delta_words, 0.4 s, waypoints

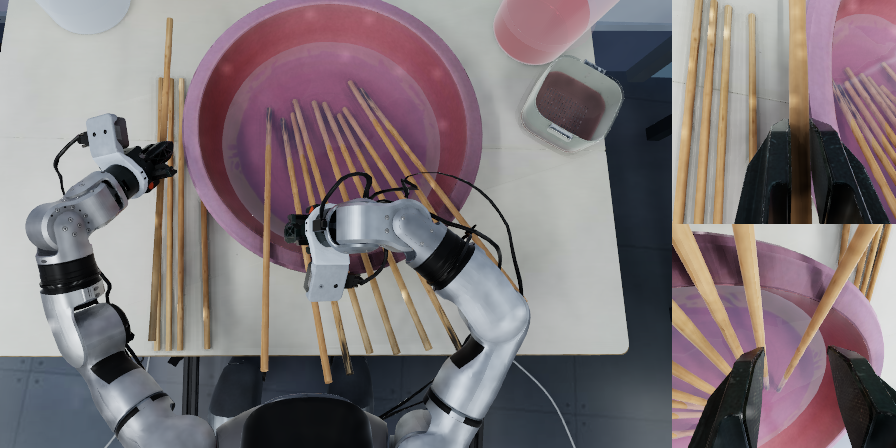R -4 663 128, -38 92 10, -93 -37 -6, 36. L -215 702 270, 31 62 72, 88 -47 2, 10. Camera 859, 7 97 21, 100 -7 0

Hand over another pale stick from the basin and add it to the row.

R right 70 down 14 away 7 tipnear 5 ccw 4 tipright 3 close 16 L left 33 down 45 near 5 tipnear 2 ccw 3 tipleft 13 close 9
